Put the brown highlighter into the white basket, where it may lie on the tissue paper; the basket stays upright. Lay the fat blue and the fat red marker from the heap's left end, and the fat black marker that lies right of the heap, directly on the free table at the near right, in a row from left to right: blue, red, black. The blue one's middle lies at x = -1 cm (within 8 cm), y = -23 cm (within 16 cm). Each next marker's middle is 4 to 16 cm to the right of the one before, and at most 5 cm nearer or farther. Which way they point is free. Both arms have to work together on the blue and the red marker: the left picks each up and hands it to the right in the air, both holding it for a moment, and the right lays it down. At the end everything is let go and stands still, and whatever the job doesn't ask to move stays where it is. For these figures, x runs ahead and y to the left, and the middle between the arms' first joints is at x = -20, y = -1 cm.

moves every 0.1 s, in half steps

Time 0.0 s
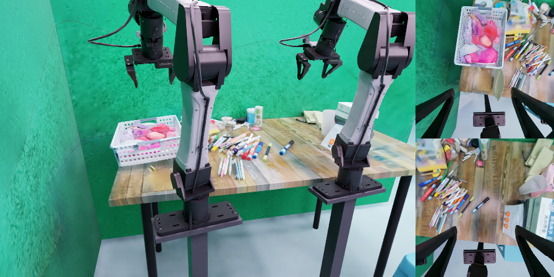C521 R591533488487590542596500529098 L460532445487589543594497533098

R494520505493514501491 L515518529497516503492
R488540513486528502491 L530536556494530505492
R481564521477544504482 L545560588490548506484
R478578527471558504486 L551576601485556507488
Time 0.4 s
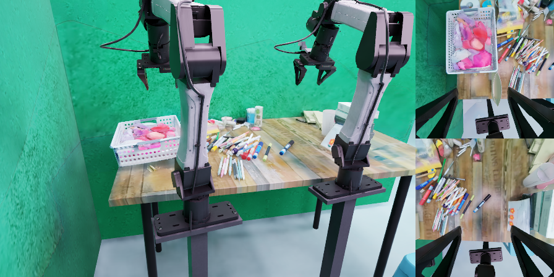C521 R589540489490593534598504517080 L466537456494590543599500515083

R478582527469566503480 L556582607484562509482
R480580528470570502486 L558582606484564512488
R480580528471572504481 L558578609486564512483
R478580527473572502486 L556570613489566512488
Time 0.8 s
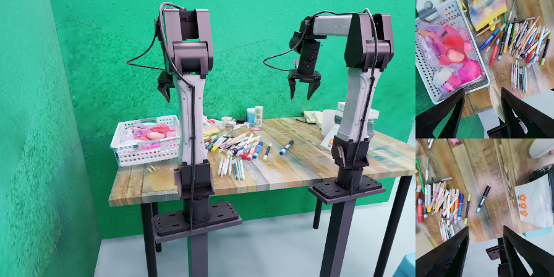C521 R585554493498598517599505484054 L476553474504594533598503481060

R477596525473570502481 L554560617492568512482
R475610527473568502487 L554560617495568512488
R479628518474558501487 L553574610491564514485
R479638513480548501492 L548586601486562515490
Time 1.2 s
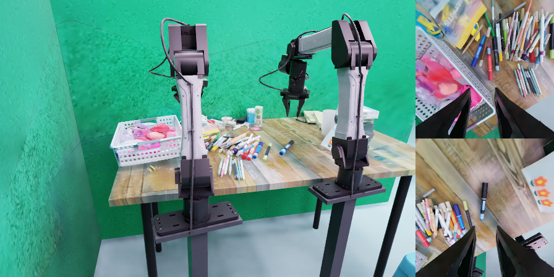C521 R582574498501600504589501454034 L486565493508597523586505449039

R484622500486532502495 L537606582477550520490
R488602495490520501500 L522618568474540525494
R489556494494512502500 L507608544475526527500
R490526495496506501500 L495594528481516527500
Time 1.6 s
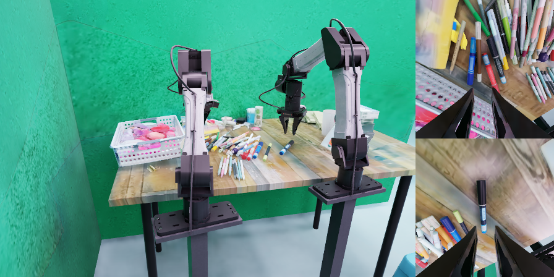C521 R581589498501600498583498444031 L491586503501600506573503432032

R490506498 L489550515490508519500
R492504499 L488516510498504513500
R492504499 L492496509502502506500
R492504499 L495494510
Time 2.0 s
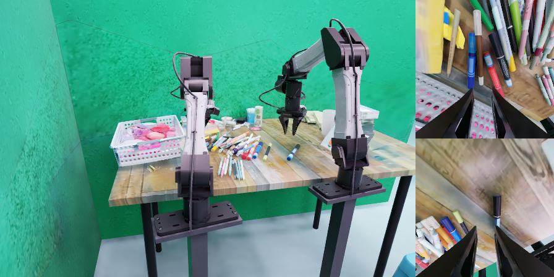C521 R581589498501600498582498443031 L490590504496600503571505430032

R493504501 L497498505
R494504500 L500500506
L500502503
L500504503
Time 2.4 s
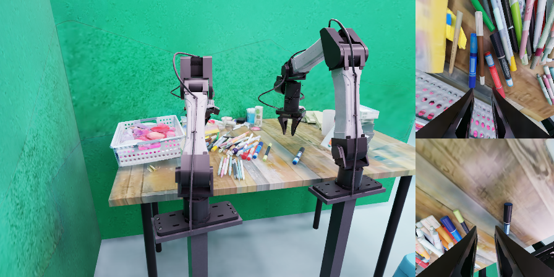C521 R580590498501600498582498443031 L490589504495600504571506430032

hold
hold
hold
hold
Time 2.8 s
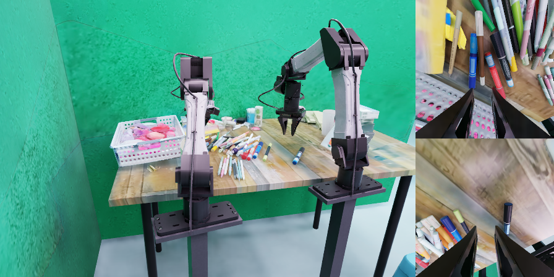C521 R580590498500600498582498443031 L490590505495600503571506430032

hold
R509504471500496500500 L504516502503500497485
R517510440500492500500 L505532503505500496485
R523506411501490502500 L505546496502500496492
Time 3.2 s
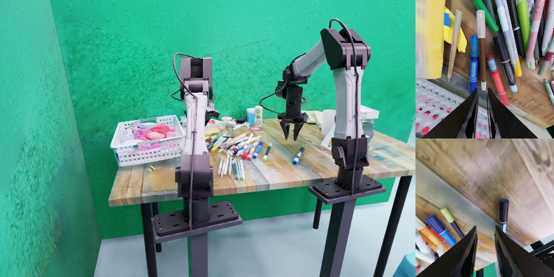C521 R582594491501600495583496444031 L490595506495600505571507430018

R525492407507486502500 L505538493
R519504428508486503500 L505530496
R514524449507488502500 L505528496
R508538472503490500500 L503524495
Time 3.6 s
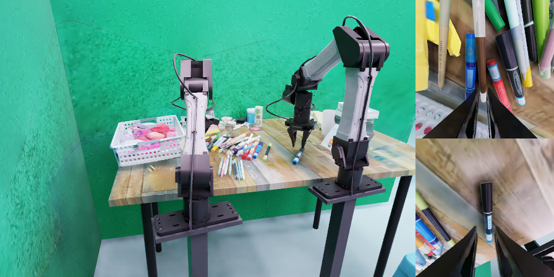C521 R585597479500600498585498447031 L490602506495600506571507430017

R505540485500492500500 L505522493
R502532496503494500500 L503520500
R502530496 L503524503
R502528493 L504524502
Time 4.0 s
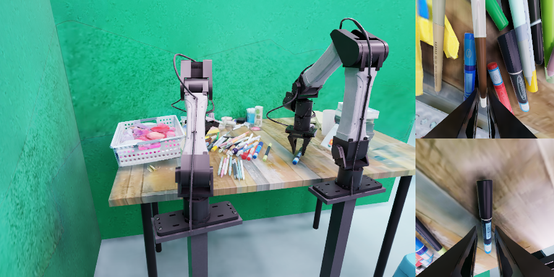C521 R585603478500600499586499448031 L490605507495600506571507430017

R502526496 L503518500
R502516496 L503506503
R502508496 L503500503
L503500503
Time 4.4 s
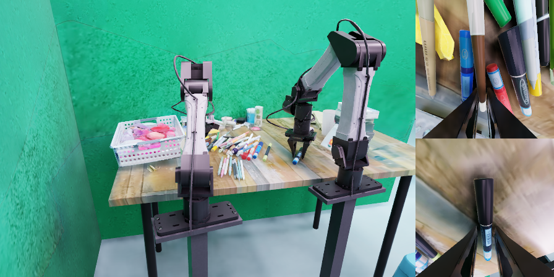C521 R585606478500600498586499448031 L490606506495600505571507430017

L503500503
hold
L503500500
L504500499
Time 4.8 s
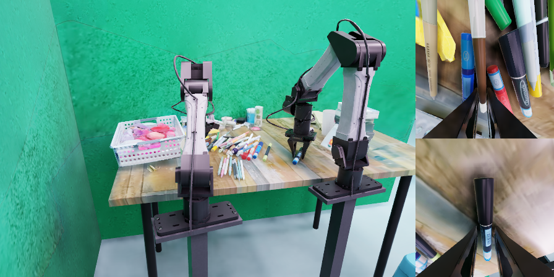C521 R585606478500600498586499449031 L490606507496600506571507430017

hold
hold
hold
R501498502500500500470 L500502497500500500483
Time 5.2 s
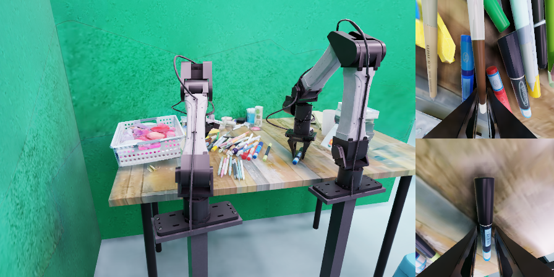C521 R585606478500600498587499450023 L490606507497600506571507430015

R501498502500500500470 L500502497500500500483
R501498502500500500486 L499500496499500498489
R501498502500500500486 L499500496499500498489
R501498502500502500486 L502500496499500498489
R506464500500496500490 L501486502
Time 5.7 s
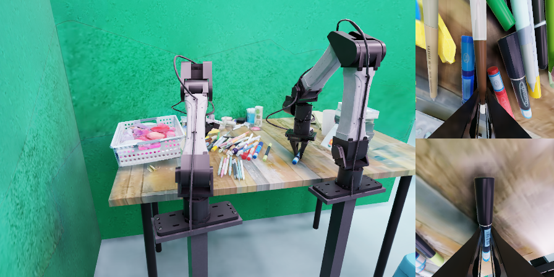C521 R585606477500600497587498451015 L490606507497600506571507430012

R510430499500492500490 L502470506
R525430510507470502490 L502446511
R533446529515452505490 L501432520507500499490
R550468521511438504490 L504406507512496492490
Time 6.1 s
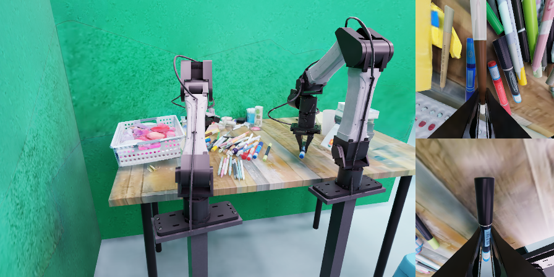C521 R589599476500600497593498463015 L491599506498600504571504429012

R555478511507428502490 L505380490515492484490
R556478507504424502490 L501340480524488476490
R557482501504420502490 L493304477535482470490
R554494501503422500490 L456324459529476472490
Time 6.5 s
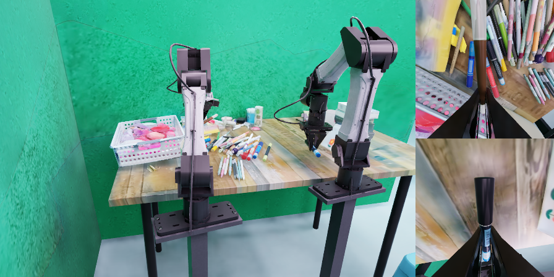C521 R598598477500600497600500497015 L491579502509599512574502433012

R550504499504426502490 L425366441519474479490
R536524495503446500490 L391428433504476489490
R521540497503464500490 L376466433497478497490
R510540496500480500490 L367482435495482504490
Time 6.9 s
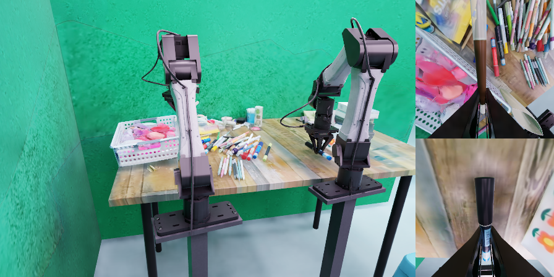C521 R603602477499600500597501523015 L473570492513598514583497445012

R506536492497490500490 L366482434495486507490
R506522492 L363478434496486511490
R506510495 L362478432496488514490
R506504498 L377510437489490518490
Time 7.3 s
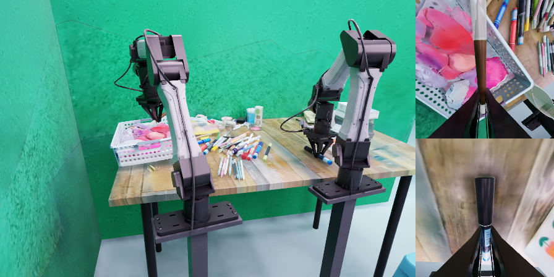C521 R603605476499600499596501527015 L451571481511599510589495454012

R507504499 L393540447481492521490
R507504499 L432574464474498522490
R506504498 L456598480472500522490
R503502497 L474596483472500516490
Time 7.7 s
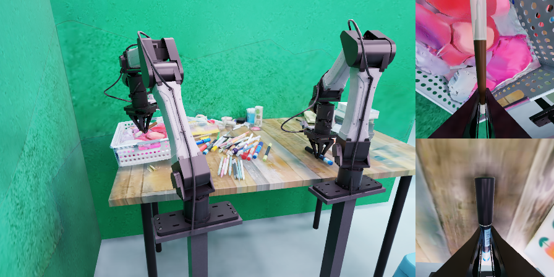C521 R604605476499600499597501526015 L442582476503600501590498456012

L481578484478498514490
L486540493488500510490
L489516496492498509490
L489506499495498507490
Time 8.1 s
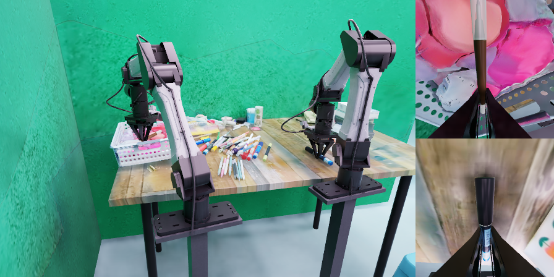C521 R604605476499600499597501526015 L441589475501600495589497455012

L489506499495498507490
L492506499495498507490
L492506499495498507490
L492506499497498505490
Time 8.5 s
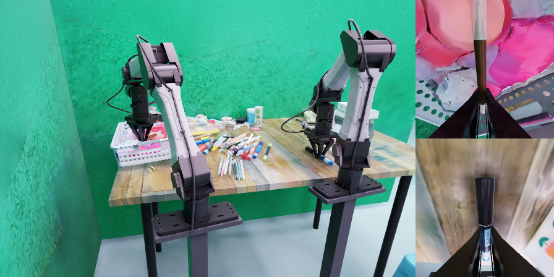C521 R604605476499600499597501526015 L440589475499600494590498455012

L493504501
L494500502
L497498503
L497498503
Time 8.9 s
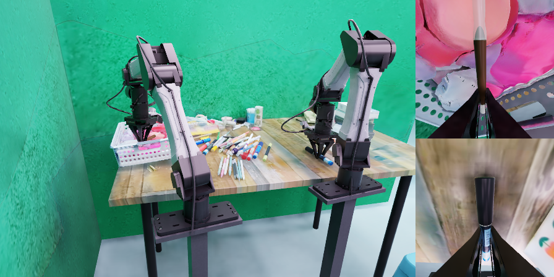C521 R604605476499600499597501526015 L440590474498600493590499456012

L498496504
L500496503
L498496504
L500496503
L500496503
hold
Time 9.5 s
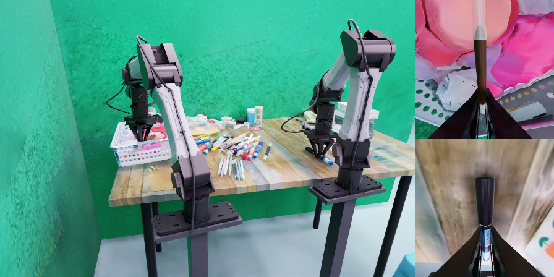C521 R604605476499600499597501526015 L440590475498600493590499456012

hold
hold
hold
hold
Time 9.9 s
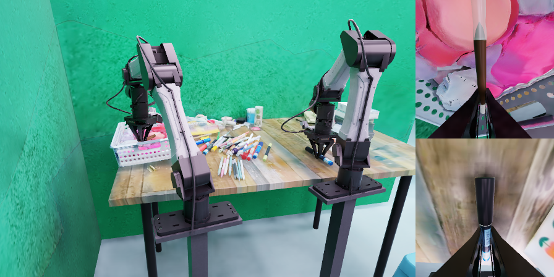C521 R604605476499600499597501526015 L440590475498600493590499456012

hold
hold
hold
R500500500500500500519 L500498500502500499519
R500498500500500500519 L500496500502500499519
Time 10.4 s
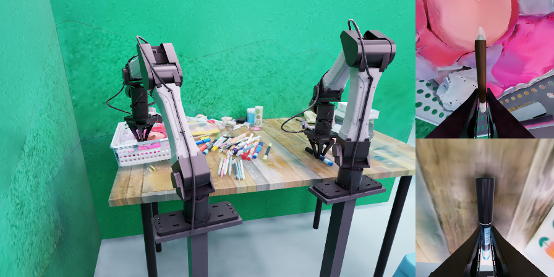C521 R604605476499600499597501526025 L440590475497600493590499456022

R500470500500500500515 L501470502507500496515
R500440500 L501442502513502491500
R501412510 L509412508532506482500
R502394533513500499500 L513390512550510475500
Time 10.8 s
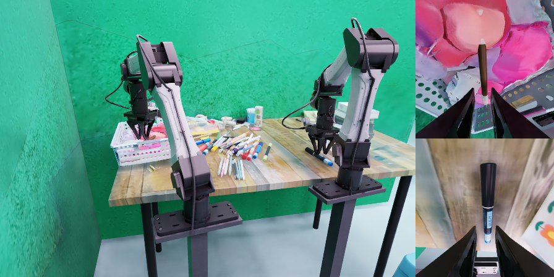C521 R604598473499600494597502526033 L440584476502600500590498455030

R501422531513500499500 L551396535553520475500
R501454526513500499500 L592414560548530476500
R500476516508500501500 L629452579534538478500
R501480513507500499500 L647478584524542479500
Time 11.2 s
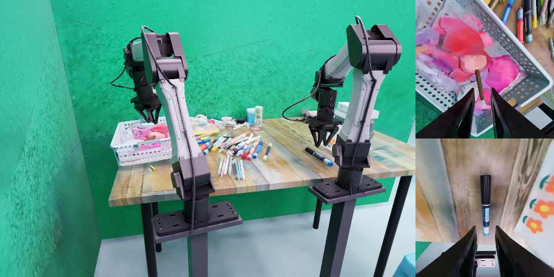C521 R604593475499600497597502526033 L452572486512597522583502444030

R501480513507500499500 L643484585520540483500
R501480513507500499500 L633486586519536486500
R501482513 L626512587514534488500
R499488508 L623534584508532493500
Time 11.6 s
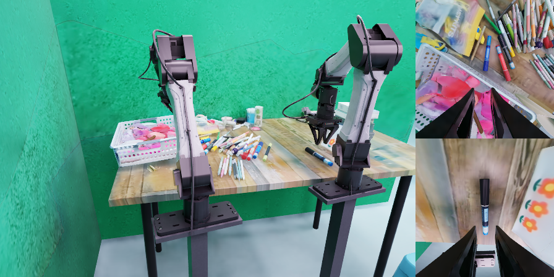C521 R604591476500600499597501526033 L474570501521593528569506428030

R498494504 L608568576497526503500
L592592566489520509500
L556600547485508516500
L525600529481500521500
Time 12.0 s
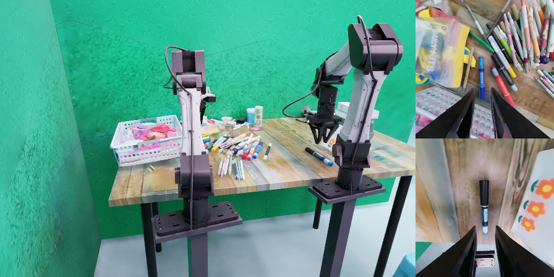C521 R604590477500600500597500526033 L491584512521595521559505419030

L501562513489496518500
L488530505495496512500
L484508500498496507500
L489506499
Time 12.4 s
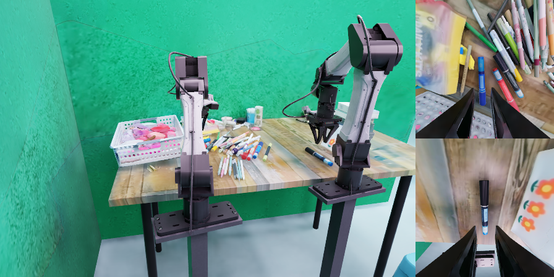C521 R604590477500600500597500526033 L492589513516597519559506420030

L492504499
L492506499
L494504500
L494504500
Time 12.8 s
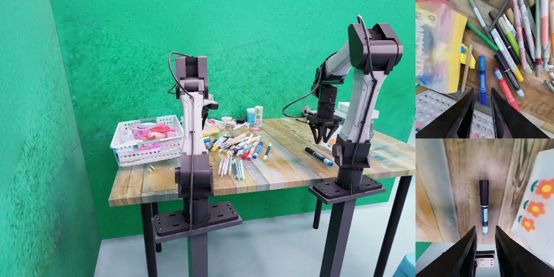C521 R604590477500600500597500526033 L491589513515597519559506420030

L494504500
L496506498
L497506497
L497504497
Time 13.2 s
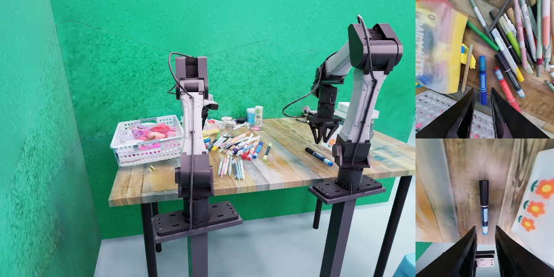C521 R604590477500600500597500525033 L491589514515597519560506420030

L497504497
L497502497
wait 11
L502508493499500508500
L505514488499498517500
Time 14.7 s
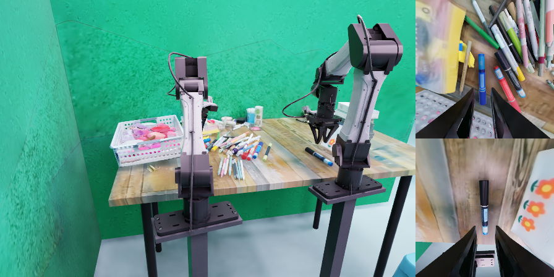C521 R604590477500600500597500525033 L490592512513598516560505420030

L506520495500498521500
L509510508504498523500
L510508518509500516500
L507522518509500511500
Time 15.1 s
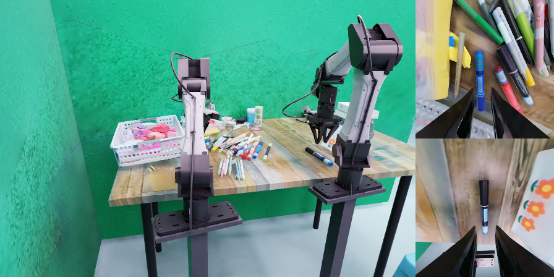C521 R604590477500600500597500525033 L491599512505599516560510421030

L505528512505500506500
L505526509
L507524518
L509532519
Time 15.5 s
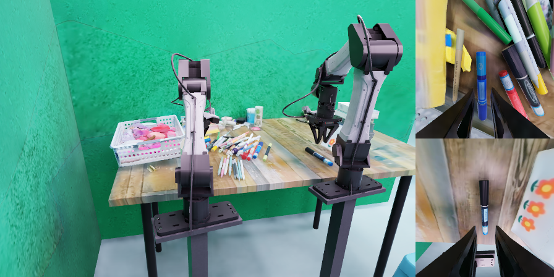C521 R604590477500600500597500525033 L490603513503599516560511421030

L510524518
L510502521
L510492521507502502500
L509492519507502502500
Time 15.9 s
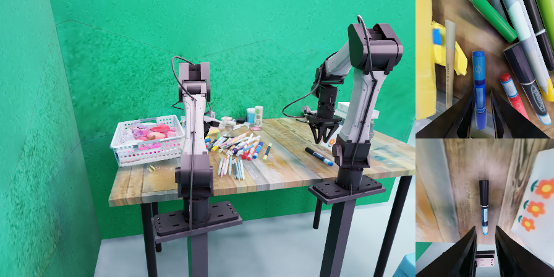C521 R604590477500600500597500525033 L490606513503599515561510421030

L509492519507502502500
L510492518507502502500
L509492513
L506492510
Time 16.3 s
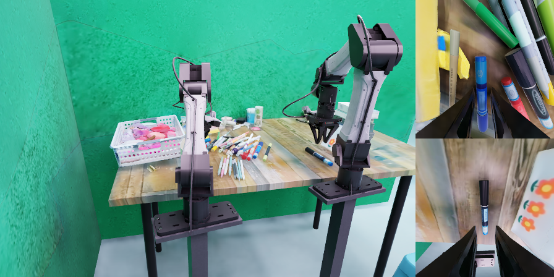C521 R604590477500600500597500525033 L491606515503599517560512421030

L502494506
L500496503
hold
hold
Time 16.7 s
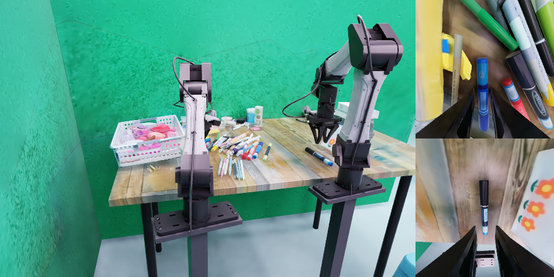C521 R604590477500600500597500525033 L491605515502598518560513421030

L500500500500500500471
L500500500500500500471
L500500500500500500485
L500500500500500500485
L500500500500500500485
R476488500498500513500 L500484503
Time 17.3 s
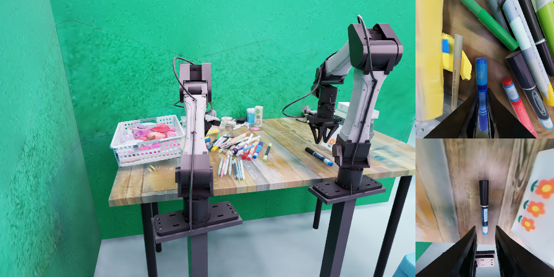C521 R604590476500600499597501525033 L491605516502598518560513421016

R452474499496502522500 L500470506
R430464505498502531500 L498452504
R414462508499502538500 L497444500
R407462506498502544500 L515442484498482494490
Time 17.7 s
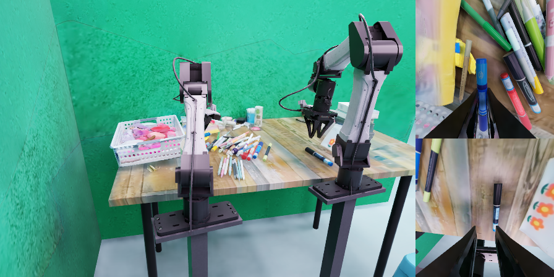C521 R596584477488599498596512525033 L491598516502599517560512421016

R405460503497502545500 L532436472496466490490
R403460502495502546506 L548434467496450483490
R402458500495502546506 L558420466500440479490
R402458500494502548500 L562414465502436472490
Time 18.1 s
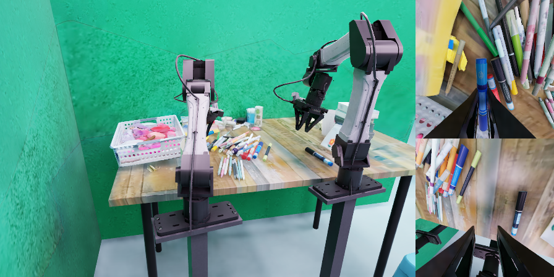C521 R583578478469595498592531524038 L498594511504599512577505436016

R402456500492502546500 L564418458500436466490
R402456500491502548500 L566428454496438459490
R402454497491504548500 L567436452495440454490
R404454496491504548500 L570438455495444449490
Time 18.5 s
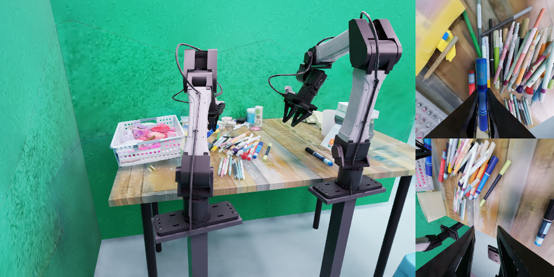C521 R571572478451587496584549522038 L506588505516598513592490463016

R404450496491502548500 L573438453495446446490
R403448502494502548505 L574436451497448444490
R403448502492502546505 L575436449494450444490
R401462496490502543500 L576436447493450443490
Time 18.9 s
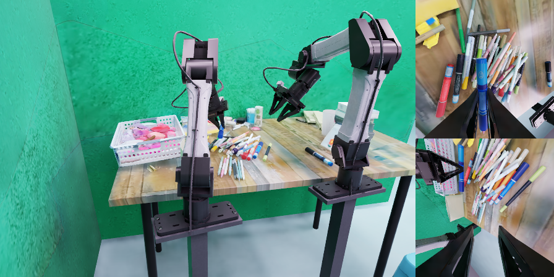C521 R557566479435576496573564522042 L515583499534592519594468488016

R400474494490502540500 L576436447491450441490
R409500484487500530500 L573438444490452443490
R423526472480500520500 L571440444488452444490
R453530470479502510500 L560446448488458450490
